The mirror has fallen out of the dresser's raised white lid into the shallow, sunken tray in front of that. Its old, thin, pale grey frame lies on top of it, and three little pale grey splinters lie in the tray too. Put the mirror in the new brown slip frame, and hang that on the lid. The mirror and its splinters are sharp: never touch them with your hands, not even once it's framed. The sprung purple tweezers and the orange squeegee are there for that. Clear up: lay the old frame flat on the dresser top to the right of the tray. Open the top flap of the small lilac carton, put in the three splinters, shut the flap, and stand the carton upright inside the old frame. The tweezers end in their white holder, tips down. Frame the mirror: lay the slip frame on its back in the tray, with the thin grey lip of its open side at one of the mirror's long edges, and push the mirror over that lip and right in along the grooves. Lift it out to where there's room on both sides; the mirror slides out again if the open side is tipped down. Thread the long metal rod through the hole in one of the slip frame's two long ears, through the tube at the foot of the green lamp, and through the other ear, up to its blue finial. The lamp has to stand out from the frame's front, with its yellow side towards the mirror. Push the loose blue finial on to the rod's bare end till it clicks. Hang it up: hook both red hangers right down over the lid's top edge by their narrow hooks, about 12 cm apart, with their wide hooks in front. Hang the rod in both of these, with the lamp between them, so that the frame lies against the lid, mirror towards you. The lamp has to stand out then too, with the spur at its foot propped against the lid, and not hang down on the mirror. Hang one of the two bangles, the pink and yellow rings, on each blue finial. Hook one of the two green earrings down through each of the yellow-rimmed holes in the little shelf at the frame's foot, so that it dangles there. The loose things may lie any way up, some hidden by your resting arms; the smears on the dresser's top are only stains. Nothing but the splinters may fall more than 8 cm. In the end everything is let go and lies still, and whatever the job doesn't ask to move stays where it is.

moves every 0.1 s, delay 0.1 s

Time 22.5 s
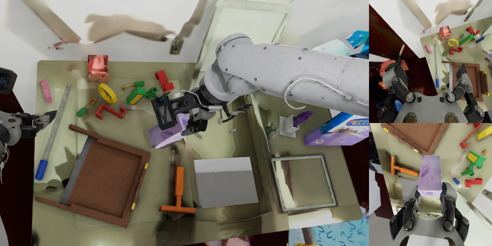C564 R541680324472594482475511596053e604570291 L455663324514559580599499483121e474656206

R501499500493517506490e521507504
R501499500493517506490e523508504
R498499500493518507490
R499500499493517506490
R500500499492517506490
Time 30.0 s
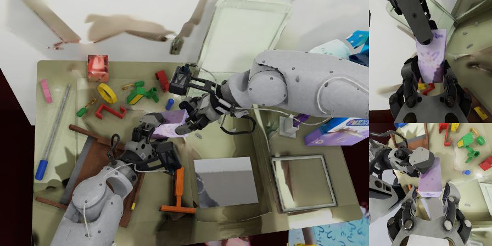C564 R540678325444582486527534590067e622574292 L533684328556510582551574456055e479657202

hold
R503495502501501503500
R505489504502503507500
R509486506503504508500
R510485506503504508500
R507491504502502504500
R504497502
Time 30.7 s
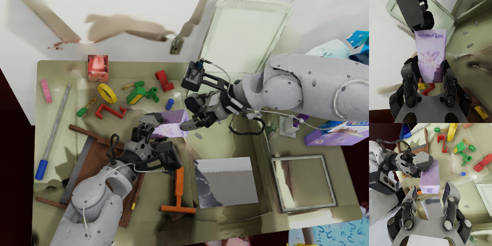C564 R543673327435575492528533590067e628573291 L533684328556510582551574456055e479657202

hold
hold
R499502498
R497505496502501499500
R497504496501501499460
R498502496500500499460
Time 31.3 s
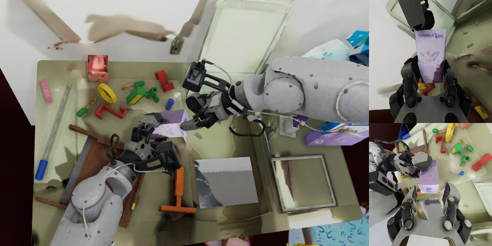C564 R542674326435576494529532590056e629573291 L533684328556510582551574456055e479657202

R499500500500500500460
R499499500500500500460
R499500500500500500460
R499500500500500500460
R503497500503502507490
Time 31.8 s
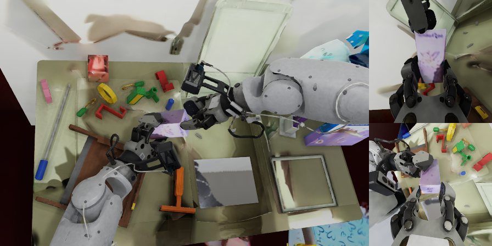C564 R542674326436576494529532590047e631573290 L533684328556510582551574456055e479657202

R507494499505504514490
R512495498505506516490 L502501500
R513497497504507516490 L501502500
R513498496505507517490 L499503500
R514499495505506517490e535526487 L498503500
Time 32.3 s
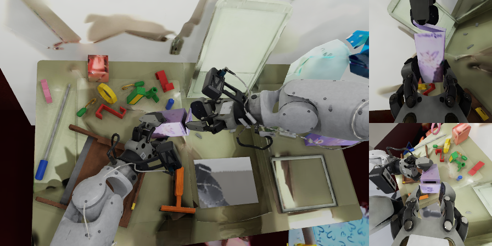C564 R546671326417556507528530591047e642578287 L534683328556509582551574457054e479657202

R513501495504506515490e530527488 L498502500
R511502496503505513490
R509502497502504511490
R508503497502504510490
R507503497503504510490
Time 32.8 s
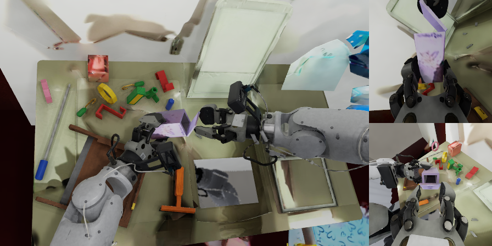C564 R550671324408536516528530591047e652588283 L534684328556510582551574456054e479657202

R508503497503504510490
R506503498502503507490
R504503499501502503520
R502501500500501501521
R502501500500500500519
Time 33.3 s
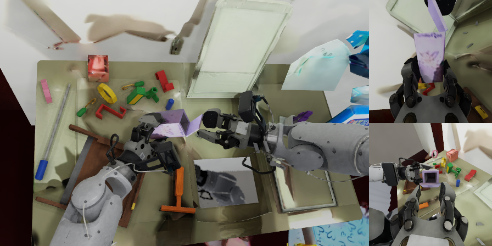C564 R552672323406526521529530591062e654593282 L532685328555510583551574456054e479657202

L503498499
L503498499
L503499499
L502499500
hold
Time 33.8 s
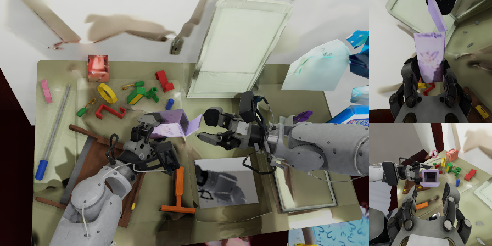C564 R552672323406526521528530591066e653595282 L533684328556510582551574456054e479656202

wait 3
R492504502502502505500
R486508503503503509500
R484513498503502509500
R490509498502500504500
R491507498501500503500
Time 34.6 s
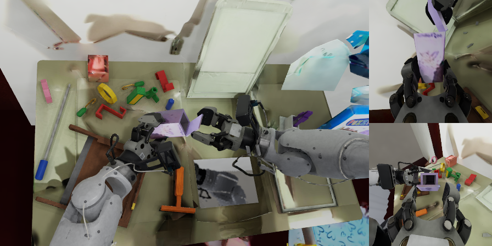C564 R548675324404515525528529591066e650601284 L533684328556510582551574456054e479657202

R491505501502501505500
R491507499501501505500
R492507499501501503500
R492504500502501503500
R491504499502500504500
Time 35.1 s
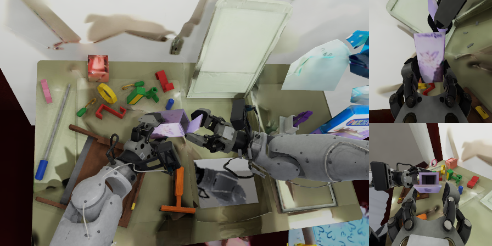C564 R545676325404507528529528592066e647607285 L533684328556510582551574456054e479657202

R492505499501500504500
R494504499500500502460
R497501499500500500460
R498499500500500500460
R499499501500500500460
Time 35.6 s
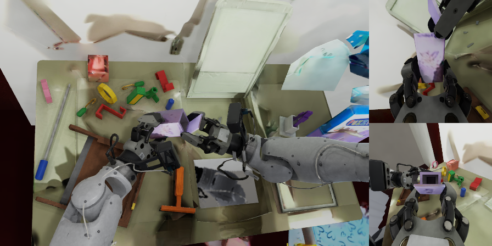C564 R543678324404504528528529592052e644610285 L533684328556510582551574456054e479657202

R499499501500500500460
R499499501500500500460
hold
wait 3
L501499499500500500517
L501500499500500500517
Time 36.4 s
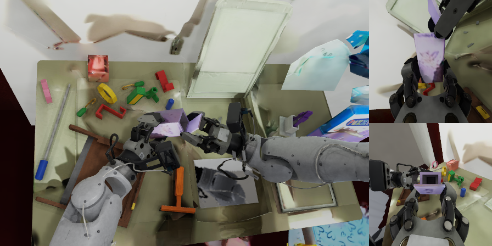C564 R543678325404504528527529592052e644610285 L533684328556510583551574457055e479657202

L501500499500500500515
L497503501
L497503501
L497502501
L498501501
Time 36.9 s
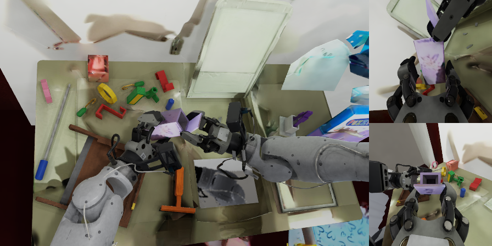C564 R543677325404504528528529592052e644610285 L534684328556509582551574456070e479656201

L492500492
L488498484
L487498482
L493498490
L494498492
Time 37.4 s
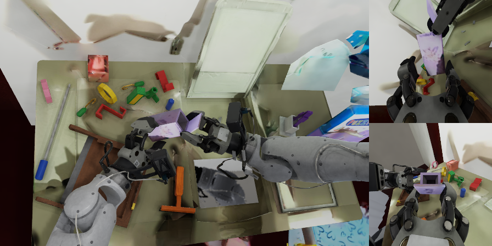C564 R543677325404504528528529592052e644610285 L529684322556510582551574456070e476655197

L494497491
L494498491
L496499492
L496498493
L496498494
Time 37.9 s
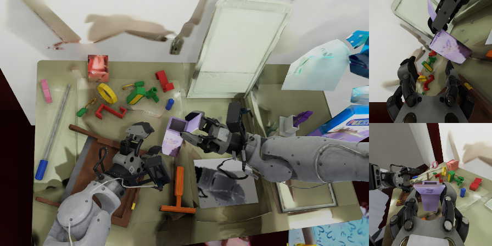C564 R543678325404504528527529592052e644610285 L527683318556510582551574456070e475654193

L496498494
L496498494
L498499496
hold
hold
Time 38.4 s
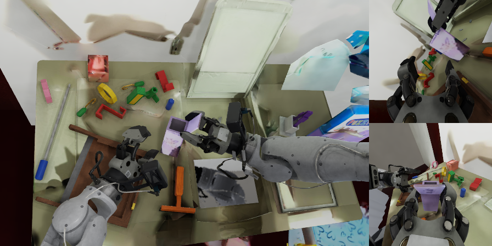C564 R543677325404504528527529592052e645609284 L525683316556510583551574456070e473653191

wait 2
R515502496499501497490 L491496500495501500500
R529503493499503493490 L482494501489501501500
R537503492498504491490 L475492503488500502500
R537501492498503492490 L476491503489500502500
R538501492498503492490e532486479 L475492503489500503500
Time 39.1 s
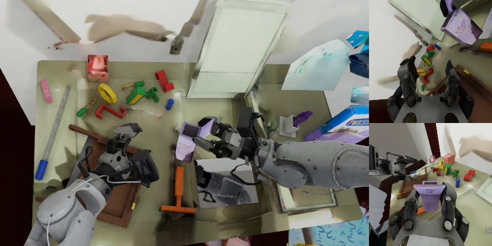C564 R555679321406514530533527590052e654604280 L518681317557525579550566443070e469651191

R538502493498503492490e532488476 L476491503489500503500
R538501494498504493490 L476490504489500502495
R537501493498504492490 L475490504489500502495
R537501492498504492490 L475490504489500502500
R537500493498504492490 L476490504489500502500
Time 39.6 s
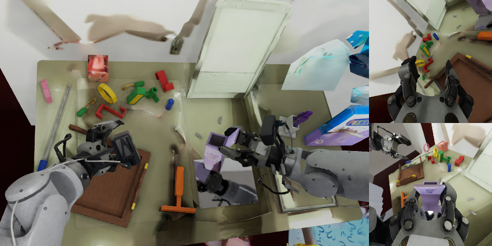C564 R573681317411529534542525587052e667598269 L506678317557543570547553429066e464650194

R537501493498504492490 L475490505489500502500e477493516
R536500493498503492490e524495463 L475490505490499502500e472490518
R536500493498503492490e523498459 L475492503489501503500
R538499494499505493490 L477492503488501502500
R537500494499504493490 L475490506489500502500e474486522
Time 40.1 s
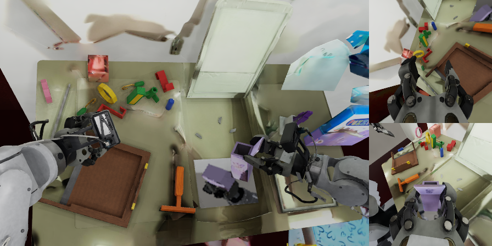C564 R591683313418544537549521585052e678594252 L495675317556559558546537419066e455647202

R536501493498504493490 L475491504489500503495e466479521
R536500494499504492490 L474494503488500504495
R536499493499504493490 L476494503489501503500
R536499494499505493490 L476493503489501502500e465465522
R537499495499505493490 L475493503488500503500e463458523
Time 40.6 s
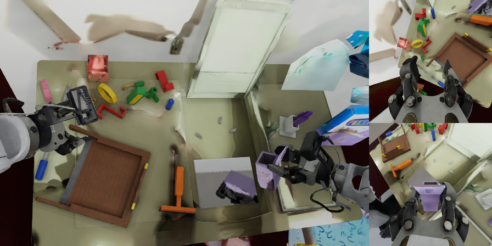C564 R609685309427557538556516581052e683597232 L484671319556570545545520413061e442637213

R535499494499504493490 L473494502487501504500
R536500494499504493490e499503469 L475493502488501503500
R536500493499504493490e498499474 L474493503488500503500
R536504490498504492490 L475493503488500503500e486469523
R537504490497504492490 L485495504494500502500e490476515
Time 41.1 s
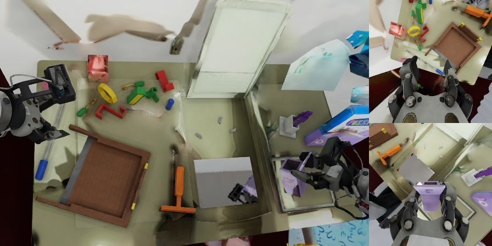C564 R627686305438567541562510578052e683600215 L472668319553580526544501410061e431623222

R536502491498503492490 L492498503
R534502492499503492490
R523502494499503495490
R518502495499503496490e499495495
R518502496498502496490e500494496 Le496491501
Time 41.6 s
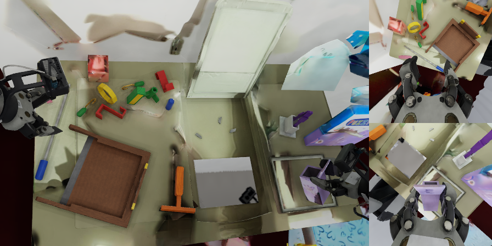C564 R641687302448574541566505575052e682600207 L471667320552581526544501410061e429618225

R517502495498501496490 Le495489501
R514501496499501497490
R512501496499501497490
R510502497
R509501498500501498490
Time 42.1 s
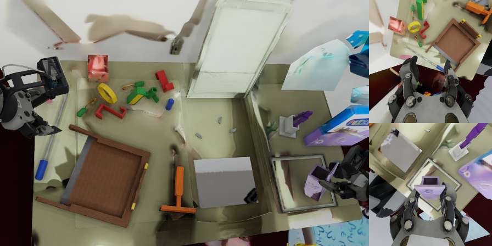C564 R647688301452578540567503574052e682599206 L470667320552582526544501410061e428615225

R508501498 Le496489501
R508501497499501498490 Le495488501
R508501497
R505501498
R502501499
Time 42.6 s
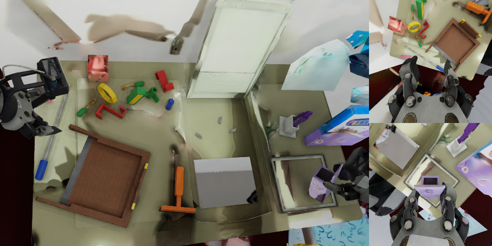C564 R650688300454579540568502573052e682599205 L470667320552582526544501410061e427613225

R501500500
hold
hold
hold
hold
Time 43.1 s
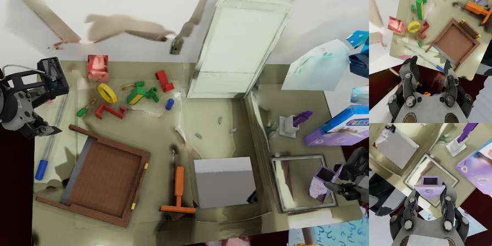C564 R650688300454579540568502573052e682599204 L470668319552582526544501410061e427613225

hold
R497501503504501503490
R493501507507500507490
R496502504504500505490
R497502505504500504490
R494500506505500505490
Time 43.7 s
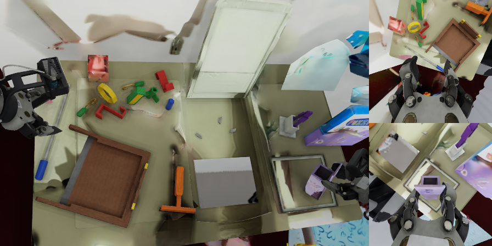C564 R648688302449572546568502573052e682600205 L470668320552582526544501410061e427613225

R495502505505500505490
R495501506505499504490
R495501506505499505490
R494501507505500505490
R497502504503500503490
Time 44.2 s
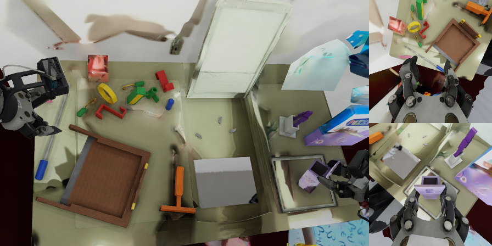C564 R646688305442563552568502573052e682601207 L470668320552582526544501410061e427613225

R498501502
hold
hold
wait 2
R501502499
R502503497500500499490
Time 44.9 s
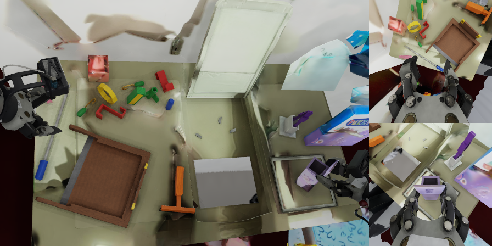C564 R645688305441561553568502573052e682601207 L470668320552582526544501410061e427613225

R505504495498501497490
R507505493497501496490
R509505491496501496490
R510506490496501496490
R509506491497501497490
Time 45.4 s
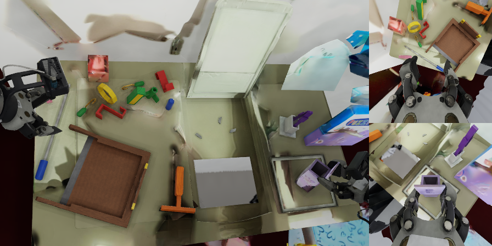C564 R648689303444566551568501573052e682601206 L470668320552582526544501410061e427613225

R508506492497500497490
R506505493497500497490
R507505493497500497490
R507506493497501497490
R506505493497501498490
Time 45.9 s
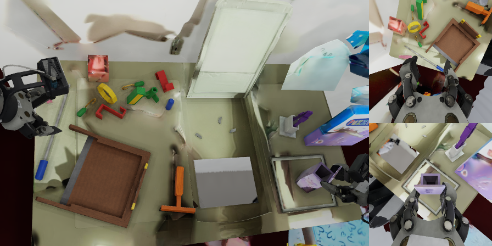C564 R650691301447570548568501573052e681600205 L470668320552582526544501410061e427613225

R504504495
R502503497
R501502498
R501502498
R501502498
R501502498
R501502498
R501502498
R501502498
R501502498
R501502498
R501502498
R501502498
R501502498499500500518
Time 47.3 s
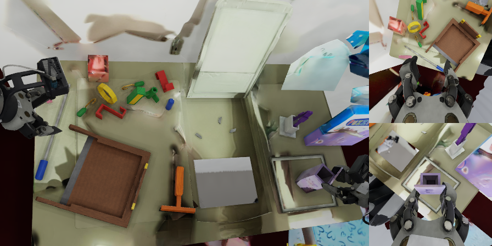C564 R651691300448571548568501573052e681600204 L470668320552582526544501410061e427613225

R501502498499500500518
R500502498500500500516
hold
hold
hold
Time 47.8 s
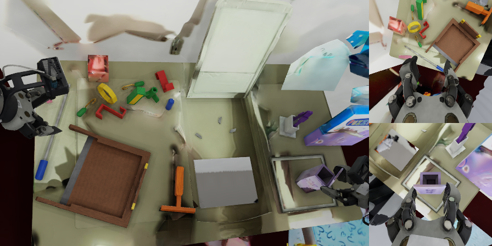C564 R651692299448571548569502573069e681599202 L470668320552582526544501410061e427613225

hold
R509486490
R519472481
R523464482499499497500
R519461486498498494500e494476482
R503465502497494490471e503472502
R490473511493489487471
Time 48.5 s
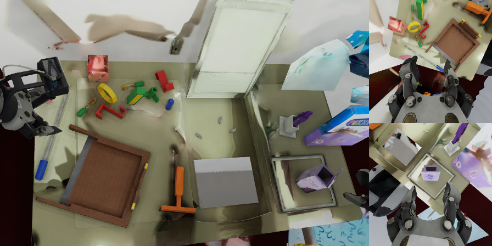C564 R659676293452577543565499576060e679595197 L470668320552582526544501410061e427613225

R478477521493487486481
R477479526494487486500
R476486530494487487500
R476492533494488488500e511500554
R481496526496491492500e507501543
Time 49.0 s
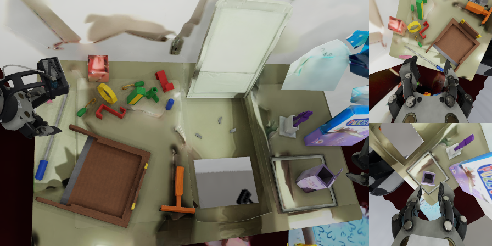C564 R650668304466591523548496587041e683591213 L470668320552582526544501410061e427613225

R483502526496492493500
R484506530496493492500
R479506535496492492500
R485504523497494495500
R485503524498494495500
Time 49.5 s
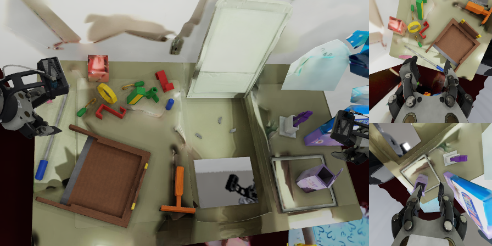C564 R642671316476596513537497593041e683594235 L470668320552582526544501410061e427613225

R486505529497494493500
R479505535496492492500
R485503524497494495500
R489505525498494496500
R497510531497494493500
